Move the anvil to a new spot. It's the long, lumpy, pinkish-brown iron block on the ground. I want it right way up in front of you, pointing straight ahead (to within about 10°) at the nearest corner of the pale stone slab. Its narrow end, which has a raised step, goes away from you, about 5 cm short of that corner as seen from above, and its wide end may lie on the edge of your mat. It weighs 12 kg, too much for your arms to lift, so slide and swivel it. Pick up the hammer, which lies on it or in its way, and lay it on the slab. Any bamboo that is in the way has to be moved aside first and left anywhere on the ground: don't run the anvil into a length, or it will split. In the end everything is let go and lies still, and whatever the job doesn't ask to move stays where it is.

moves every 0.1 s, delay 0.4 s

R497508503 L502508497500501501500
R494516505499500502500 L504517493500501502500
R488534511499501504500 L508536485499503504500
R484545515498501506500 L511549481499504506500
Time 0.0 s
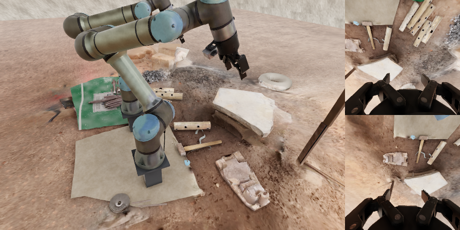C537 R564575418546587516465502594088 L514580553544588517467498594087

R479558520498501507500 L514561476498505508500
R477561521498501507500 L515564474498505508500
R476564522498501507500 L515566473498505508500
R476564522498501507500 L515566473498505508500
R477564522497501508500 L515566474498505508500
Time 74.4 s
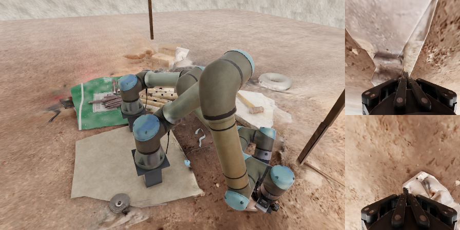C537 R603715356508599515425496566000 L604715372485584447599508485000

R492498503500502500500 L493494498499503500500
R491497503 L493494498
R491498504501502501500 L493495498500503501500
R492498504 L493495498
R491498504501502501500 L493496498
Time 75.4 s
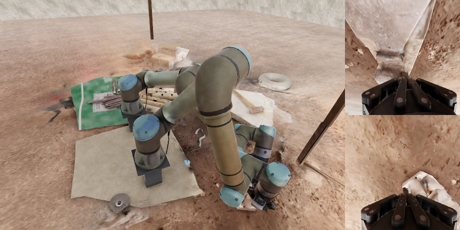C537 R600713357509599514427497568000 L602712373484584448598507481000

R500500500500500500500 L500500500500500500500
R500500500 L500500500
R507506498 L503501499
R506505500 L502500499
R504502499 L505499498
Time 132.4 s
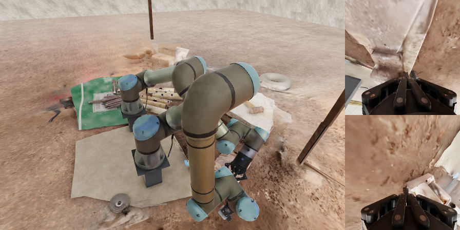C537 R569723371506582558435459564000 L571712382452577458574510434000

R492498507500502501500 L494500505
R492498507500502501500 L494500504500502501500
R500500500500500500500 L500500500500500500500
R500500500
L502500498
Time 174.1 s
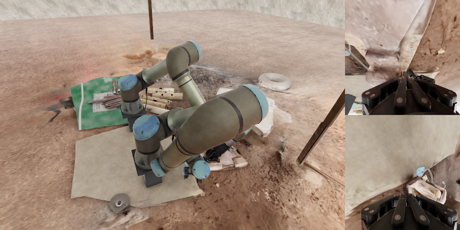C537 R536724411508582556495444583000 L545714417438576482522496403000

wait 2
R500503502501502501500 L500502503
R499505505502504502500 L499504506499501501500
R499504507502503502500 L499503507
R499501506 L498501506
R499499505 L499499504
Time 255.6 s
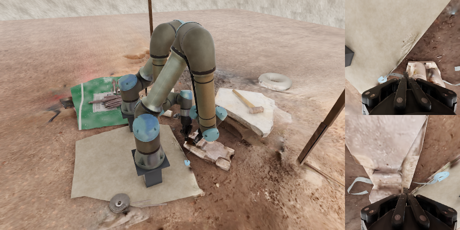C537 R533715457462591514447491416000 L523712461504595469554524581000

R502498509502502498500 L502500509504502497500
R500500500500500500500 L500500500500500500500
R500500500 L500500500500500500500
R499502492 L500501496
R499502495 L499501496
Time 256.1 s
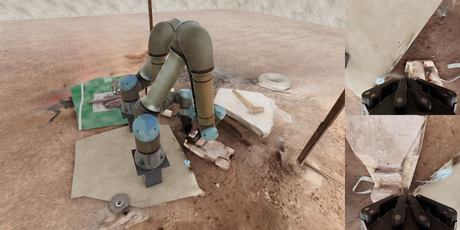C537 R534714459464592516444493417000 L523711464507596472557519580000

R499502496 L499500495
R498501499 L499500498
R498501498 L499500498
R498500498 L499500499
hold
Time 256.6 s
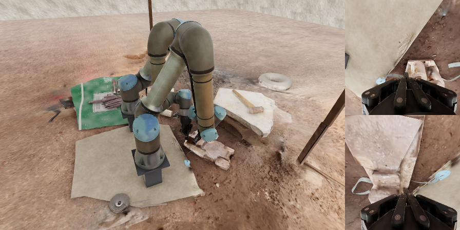C537 R534714458465592516444493417000 L523711462507596473557518580000

hold
hold
hold
R499504504 L500505502499500502500
R498509508500501502500 L499509504497501504500
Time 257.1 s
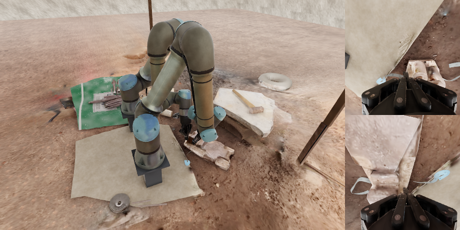C537 R533714457464592516444493417000 L523711462507596473557518580000

R498508509 L500508504497501504500
R500503506 L501503503
R501498504 L502499502
R502497504 L502499502
R503497504 L503499503
R503497504 L504499504
R503497505 L504498505501500498500
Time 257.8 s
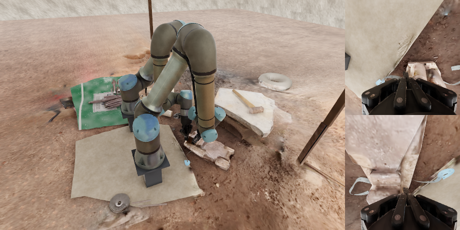C537 R532716459463591516444492418000 L523713463503595470557523579000

R503496506501501498500 L504498507503500497500
R502496507502502498500 L504498508504501496500
R502496508502503498500 L504498509504501496500
R501497508502502498500 L504499509504501495500
R502497508502502498500 L504499509504501495500
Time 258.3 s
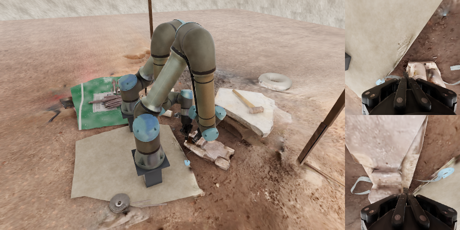C537 R533715460463591516444491418000 L523713464503595470558523579000

R502497508503502498500 L504499509504501495500
R502497508503503498500 L504499509504501495500
R502497508502503498500 L503499509504501495500
R502497508502503498500 L503499509505502496500
R502498508502502498500 L503499508504502496500
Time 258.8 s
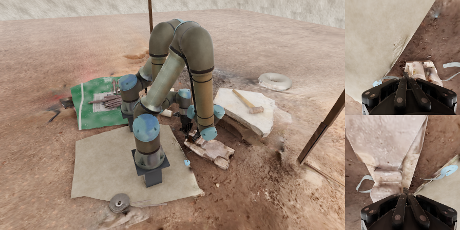C537 R533714463466592519441495420000 L524712467509596475560515578000

R502498507502502498500 L503499507504501497500
R502499505 L502499505
R500500500500500500500 L500500500500500500500
R500500500
R499498497 L499502495
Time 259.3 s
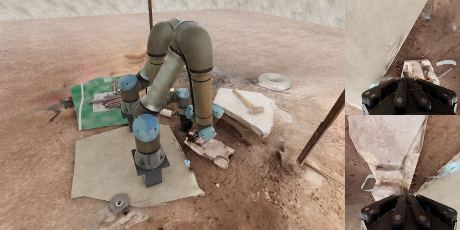C537 R534713465469592523438498422000 L525711470514597480563507577000

R499502495 L499502496
R499502494 L499502496
R498502495 L500500498
R498501498 L499500498
L499500498
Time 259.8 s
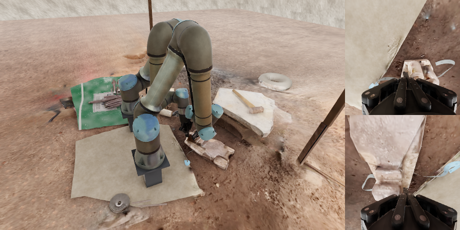C537 R533712465469592523437499422000 L524711469515597480563506577000

hold
hold
hold
hold
R500504500 L500502501
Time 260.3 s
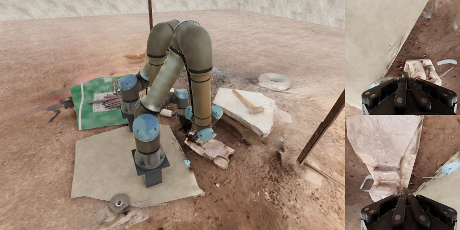C537 R533713463469592523437499422000 L524712468515597480563506577000

R500507501 L500504502499500502500
R501510502500500501500 L500506502499501503500
R502509502 L501506502498501503500
R502505503 L501503502
R501501504 L502501502
R502498504 L502499502
R503497504 L503498502
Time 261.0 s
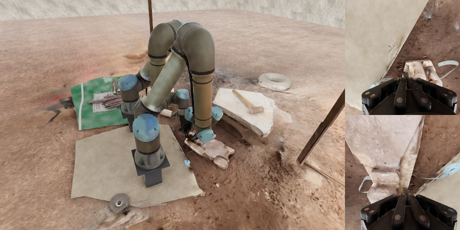C537 R533715463469592523437498422000 L524713469513597479564508577000

R503496504 L504498503
R503496504 L505498504
R502496505500501500500 L505497505
R502497505 L505497506
R502497506500502500500 L506497508501501498500
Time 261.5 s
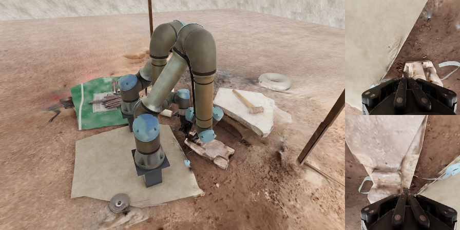C537 R533716465468592523437498422000 L524713470511597478564510576000

R500500500500500500500 L500500500500500500500
L500500500
R499503493 L497503491
R499502496 L499501494
R499501496 L499501495
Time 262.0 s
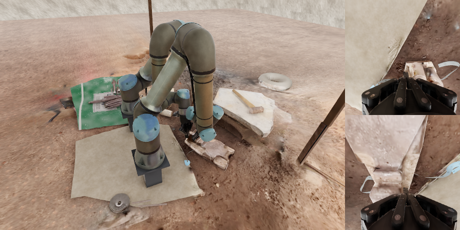C537 R534715466468592523436497423000 L524713471511597478565510576000

R499500499 L500500497
R499500498 L499500497
hold
hold
hold
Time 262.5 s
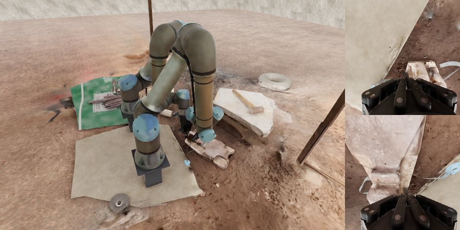C537 R533716464468592523437497423000 L523714469511597478564510576000

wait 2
R500501504503502500500 L503505504504501495500
R499502508507503500500 L505509507507501490500
R500501508506503501500 L505507507506501492500
R501499506503501501500 L503501505502500497500
R503497503 L503497503
R503497504 L503496501
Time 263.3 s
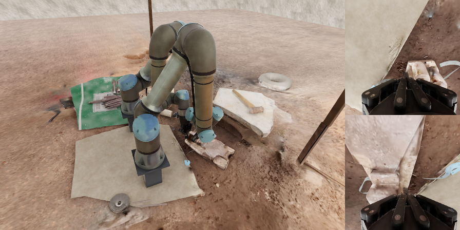C537 R533716465469592525436499423000 L524714469514597480565506576000

R502498502 L503497500
R501499502 L503498500
R501499501 L503499500
R501499501 L503499500
R501499501 L503499500
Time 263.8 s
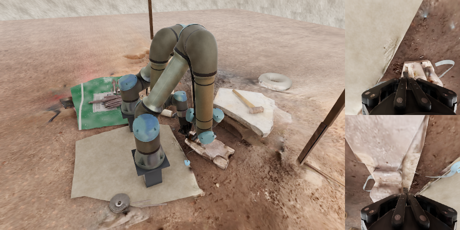C537 R534715467468590529435501424000 L525715471518597484565500576000

R501499501 L503499500
R501499501 L502499500
L502499500
L503499500
L502499500
L502499500
L502499500
L502499500
R502498502 L502498502
R503497504 L502498503
R503497505500501499500 L503497505501501499500
R503497506 L503497505
R503497507500502499500 L503497506
R500500500500500500500 L500500500
L500500500500500500500
R498502492 L498502493
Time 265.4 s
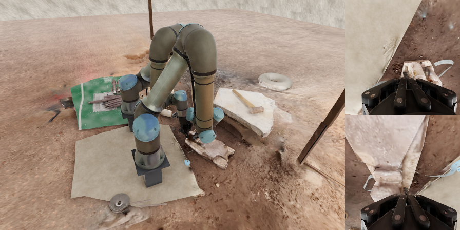C537 R534715467468590529434501425000 L525715472519597484566500575000

R498503492 L499501496
R498503493 L499501495
R498501498 L500500498
R498501498 L499500498
R498501498 L499499498
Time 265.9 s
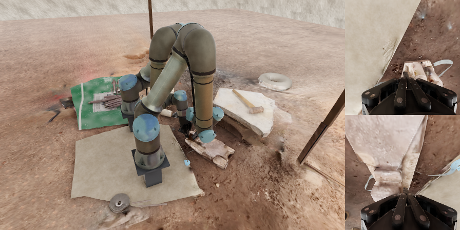C537 R534714467469590529434501425000 L525715471518597484566500575000

hold
hold
hold
hold
R500504502500501500500 L503502502
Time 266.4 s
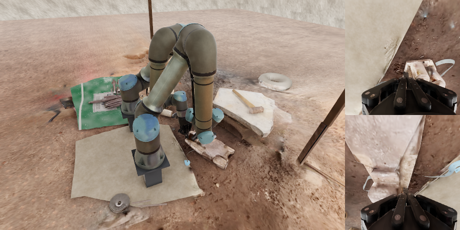C537 R533715466468590529434501425000 L524715470518597484566500575000

R501508505 L505504504
R502506506 L506503505
R503501506 L504500503
R503496504 L503497503
R504495504 L503496502
R503495505500501500500 L504495503500500499500
R503496506500502500500 L504496505500501498500
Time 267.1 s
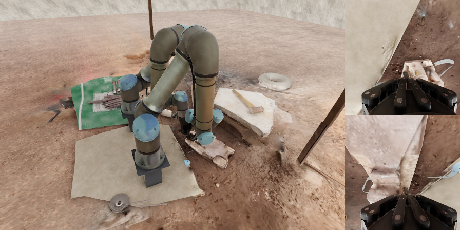C537 R534717467469590529434501425000 L526716472518597484566500575000

R502496507 L505495507
R503495507501502499500 L505495508500502498500
R503495508500502499500 L504495508
R503495508500503499500 L504495508501502499500
R503495508 L504495508
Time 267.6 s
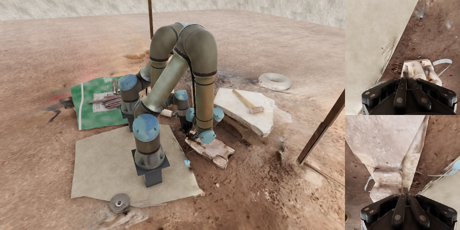C537 R534715468469590529432500426000 L526714473518597483567500574000

R504495508500502499500 L504495507501502499500
R504495508 L504495507
R504495508500502498500 L504495507500502498500
R504494509501502498500 L504496507500502499500
R504494509501503498500 L504496507
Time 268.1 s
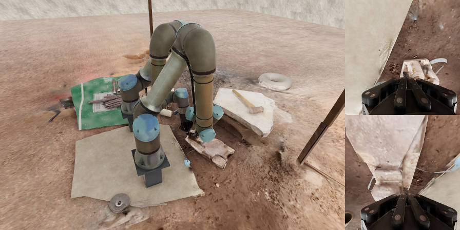C537 R535714471470591530430500429000 L527712476519597483569499572000

R504495508 L503496506501502499500
R504495508 L503497505
R504496506 L502498503
R500500500500500500500 L500500500
R500500500
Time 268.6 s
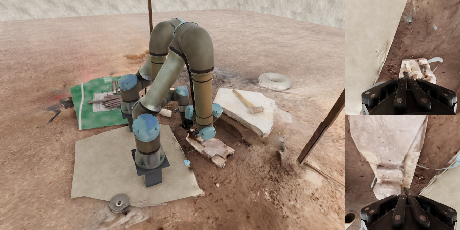C537 R535712473472591530428501431000 L528711478519597483571498570000

R497504493
R498504496
R498502496 L499500500
R499500499 L499500499
R498500498 L499500498
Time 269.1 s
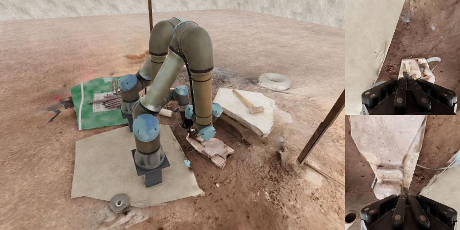C537 R535712473472591530427501431000 L528710479520597483572497569000

L499500498
hold
hold
hold
hold
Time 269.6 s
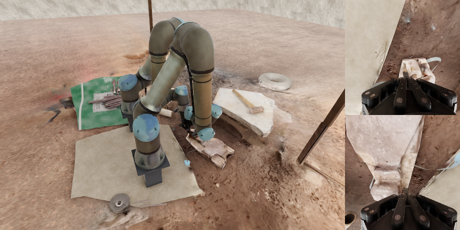C537 R534713472472591530427501431000 L528710479520597483572497569000

R501502500 L497501498
R501505500 L495501495
R501508501 L496507495499500501500
R501508501501500500500 L499512497
R501508501 L501516499
R501508501 L501515499500501501500
R500505501 L502508500
R502502502 L502502501
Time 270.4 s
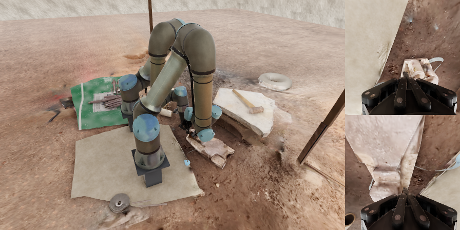C537 R535714472472591530427501431000 L526712477520597483572498569000

R502499503 L502498502
R502498504 L503497501
R502497503 L504497500
R502497503 L504496500
R503496504501501499500 L504496502
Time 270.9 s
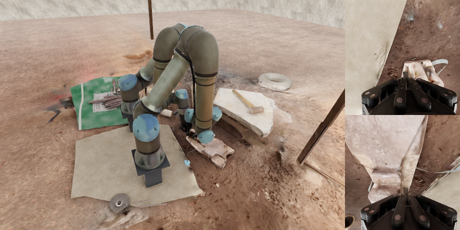C537 R535717472472591531427501431000 L527716478518597483573499569000

R503496506 L505496504
R503495508500502499500 L505496505500501498500
R503495508500502499500 L505495506500502498500
R504495509500503499500 L505494507500503498500
R500500500500500500500 L500500500500500500500
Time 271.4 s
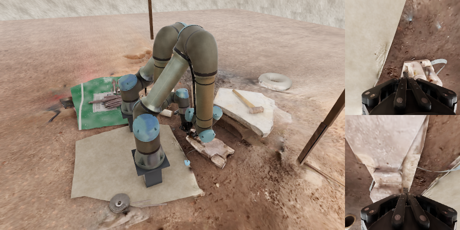C537 R536716473472591531427501432000 L527715478517597483573499569000

R500500500 L500500500500500500500
R498504491 L502498503
R498505494 L501498500
R498503496 L500499499
R498501499 L499499498
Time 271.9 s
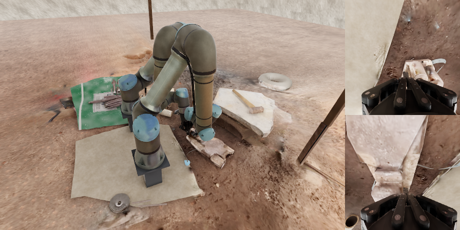C537 R536714474474591531425501433000 L527715479518597482574499567000

R498500499 L499499498
R498500499 L499499498
hold
hold
hold
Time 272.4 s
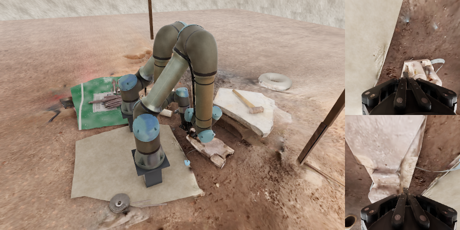C537 R536716472473591531426501432000 L527715480518597482574499567000

hold
R497503506503502501500 L500503501499500498500
R495505512505503503500 L499506502498500496500
R495504512505503503500 L499506504499500497500
R500500507 L500502504
R502498503 L502498503
R503498503 L503497501
R502498502 L503498500
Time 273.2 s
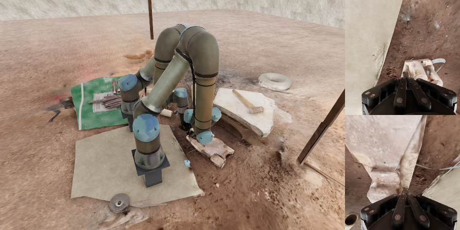C537 R534716474472589535425502434000 L527715479521596481574497567000

R501499502
hold
hold
hold
hold
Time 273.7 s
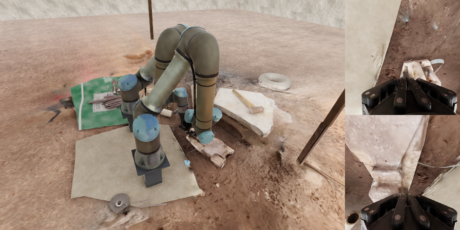C537 R535716476472589536424502435000 L527715480521596481574497567000

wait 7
L501500501
L502500501
L502500501
L503500502
L503499502
L502499502
L502499502
L502500501
L503500501
L502500501
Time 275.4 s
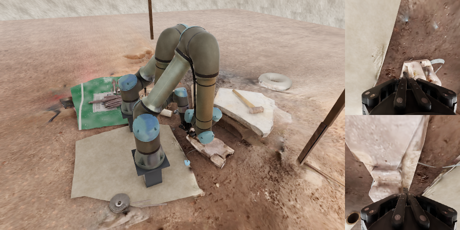C537 R535716476472589536424502435000 L527715480520596480575498567000

L502500501
L502500501
L502500501
L502500501
L502500501
L502500501
L502500501
R502498502 L504498502
R503497504 L505496503500501499500
R504495506500501500500 L505495505499501498500
R504495506 L505495505499502497500
R504495507499502500500 L505495506499502497500
R504495508500502500500 L504496508499502498500
R505495509500503500500 L504495508499502498500
R505495508500503500500 L504495508499502498500
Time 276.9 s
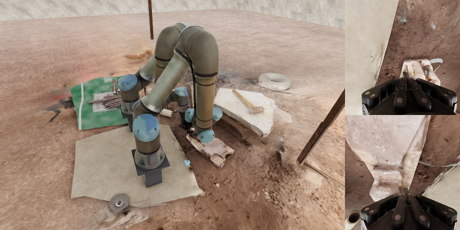C537 R535715477471589536424502435000 L528714481521596480575497566000

R505495509 L505495508499502497500
R500500500500500500500 L500500500500500500500
R500500500 L500500500500500500500
R498501494 L496504493
R498502496 L499501497
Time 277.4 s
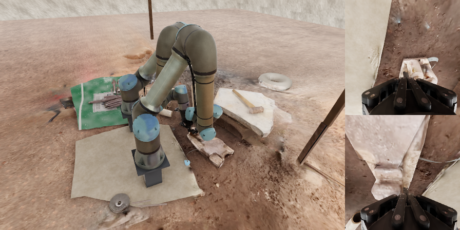C537 R536713479472589536422501437000 L530712484523595477578496563000

R498501498 L497502496
R497501498 L497501499
R497501498 L497501499
R498500499 L498501499
hold
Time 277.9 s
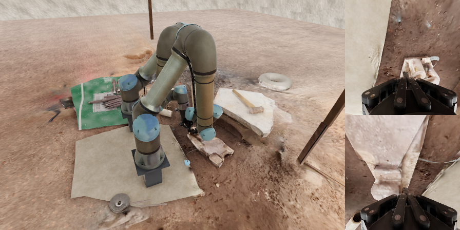C537 R536713479472589536422501438000 L529713483523594477578496563000

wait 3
R499504500 L499504502
R499508501501501500500 L499508504501501501500
R499511502501502499500 L500511506
R499511503 L501510505501502501500
R499506503 L501506503
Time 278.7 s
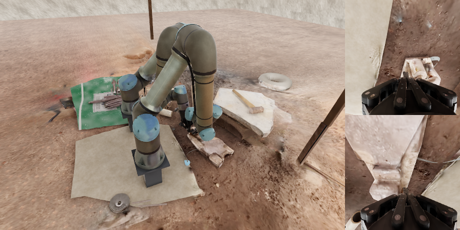C537 R536713478472589536422501438000 L529713483523594477578496563000

R500502503 L502501502
R502498503 L502498501
R503497503 L503497501
R503497503 L504496500
R503497503 L504496501
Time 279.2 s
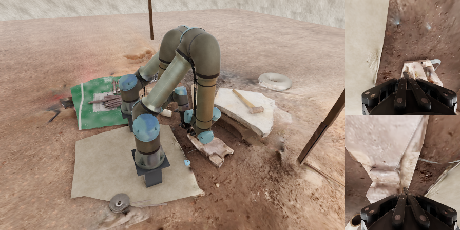C537 R535717479473589537421502439000 L529716485522595478579496561000

R503497504500501500500 L504496502500501499500
R503496505500502500500 L505496504
R504495507500503500500 L506495506499502498500
R505495508500503499500 L506495507499502498500
R505495509 L506494507499503498500
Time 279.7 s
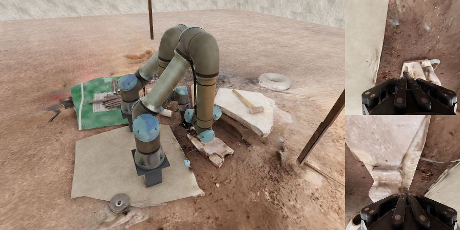C537 R536716480473589537421501439000 L529715486521595478579497561000

R505495508500503499500 L506494506499503498500
R506494509 L506494507499503498500
R506494509500503499500 L506495507499502498500
R506494509500503498500 L507495507500502498500
R500500500500500500500 L500500500500500500500
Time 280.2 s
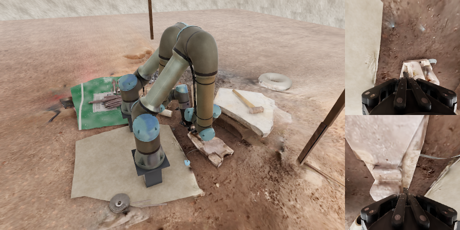C537 R537715482474589537418501442000 L530714488521595476581496558000

R500500500 L500500500
R496505491 L497503494
R497505494 L498502497
R498502497 L498501496
R498501498 L498500499
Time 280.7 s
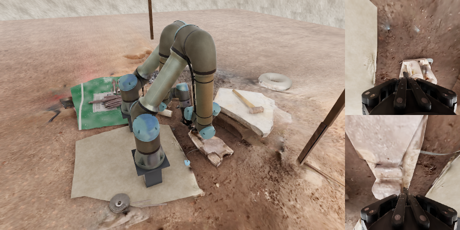C537 R537713484476590537416500445000 L531713490522594474583496556000

R498501498 L498500499
R498501499
hold
hold
hold
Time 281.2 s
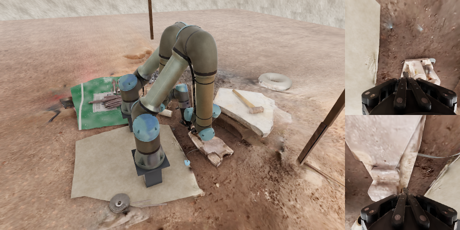C537 R536714482475589537417500444000 L530713489522594475583496556000

hold
R501506503500502499500 L502506500500501500500
R503512506500503499500 L503512501501502500500
R503510506 L504510501
R503503504 L504503502
R503497503 L504497501
R504497503 L505496501
R504496503 L504495500
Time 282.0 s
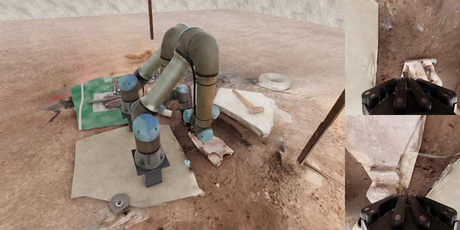C537 R536717483476590538416501446000 L530716489521594475583496555000

R504496502 L504496500
R504496504501501499500 L505495502
R505496505501502499500 L506495504499501499500
R506495507500503499500 L507495506499502499500
R505494507 L506495506499503499500
